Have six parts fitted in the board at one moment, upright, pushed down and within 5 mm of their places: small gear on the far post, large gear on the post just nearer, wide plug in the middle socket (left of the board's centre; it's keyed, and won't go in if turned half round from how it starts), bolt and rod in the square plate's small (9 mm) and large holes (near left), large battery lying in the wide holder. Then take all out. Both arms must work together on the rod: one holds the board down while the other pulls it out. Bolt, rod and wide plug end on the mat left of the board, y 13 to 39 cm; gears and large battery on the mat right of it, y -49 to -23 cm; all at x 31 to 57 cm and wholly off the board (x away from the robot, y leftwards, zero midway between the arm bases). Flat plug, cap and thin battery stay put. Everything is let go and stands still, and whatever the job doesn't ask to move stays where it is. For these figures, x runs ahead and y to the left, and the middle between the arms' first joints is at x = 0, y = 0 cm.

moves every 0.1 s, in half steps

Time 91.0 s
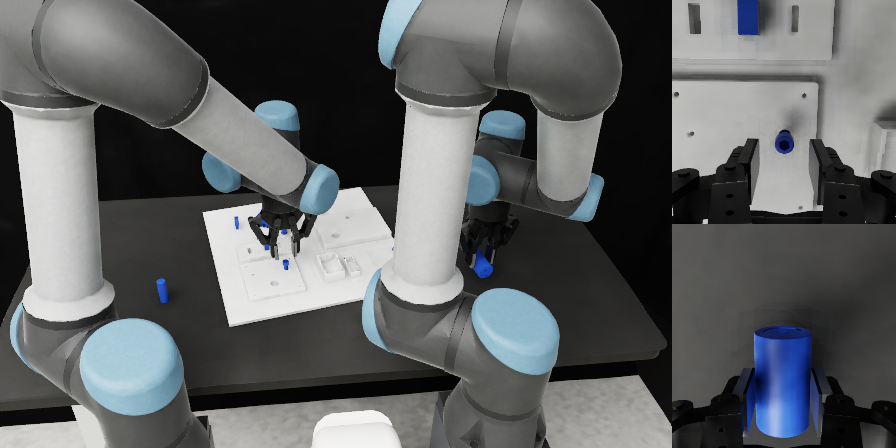C535 R578696499500600500595500530031 L480691499500600500595500530030

hold
hold
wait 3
R501504503 L500512500
R501510503 L500524500
R499512502 L500534500
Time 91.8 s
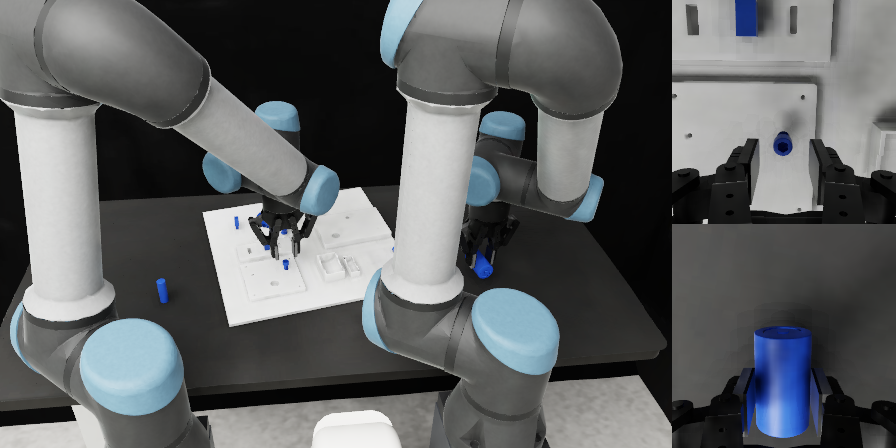C535 R578696499500600500595500530031 L481692500500600501595500530030

R499514502 L500542500
R498512499 L499538497499500502491
R498512499 L499530497497500501491
R497510497 L497522497497500501488
R497508497 L497514497
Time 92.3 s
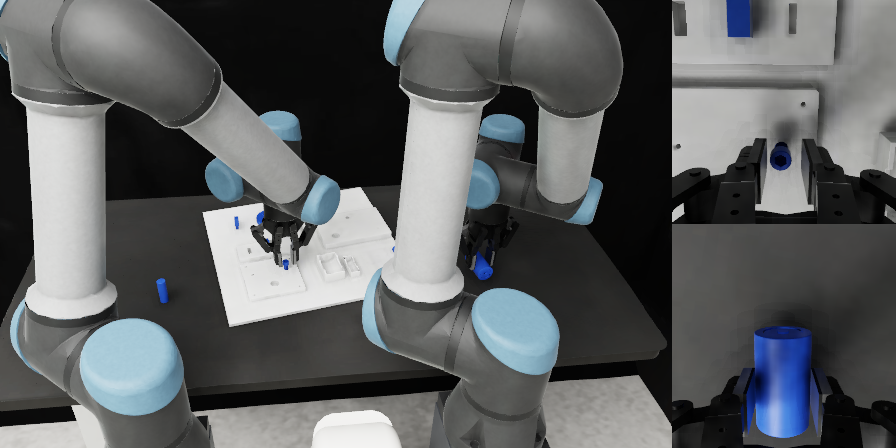C535 R579698500500600500595500530031 L481697500500600500595500530022

R497506497 L497508497500500500494
R497506497 L497504497500500500495
R497504497 L497502497
R497502497 L497502497
R499502497500500500514 L499502497500500500496
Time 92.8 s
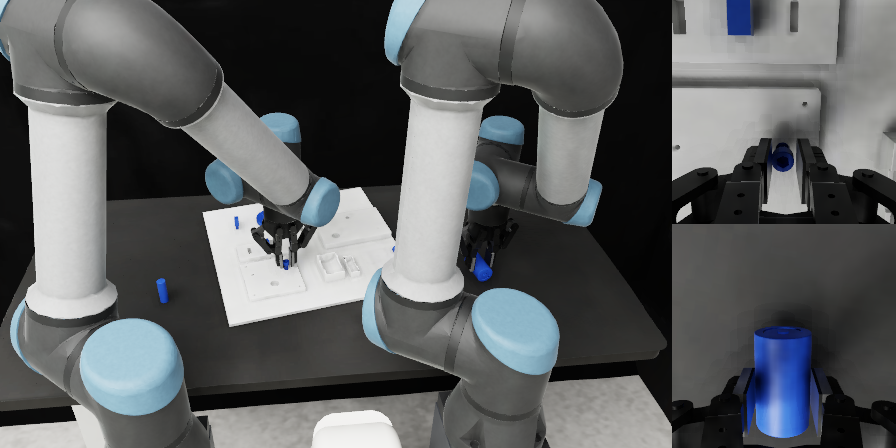C535 R578698499500600500595500530031 L481697500500600500596500530016

R499500497500500500513 L499500497500500500495
R500500500500500500513 L500498500500500500484
R500498500500500500513 L500498500500500500484
R502498501500500500512 L500498500500500500488
L500498500500500500488
